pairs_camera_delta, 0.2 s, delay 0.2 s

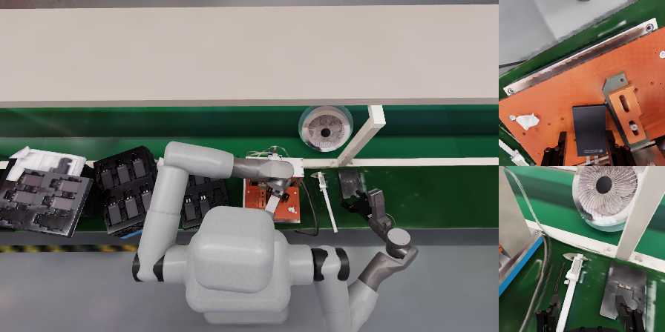R 412 124 1077, -31 -51 80, 93 -35 14, 70. L 114 130 1093, 2 37 93, -91 -38 17, 48. Camera 1206, -1 -36 -93

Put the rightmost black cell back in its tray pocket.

L: position x=-2 y=-4 z=+1 rotation rx=+0.3 ry=-0.3 rz=-0.2 grip=+1
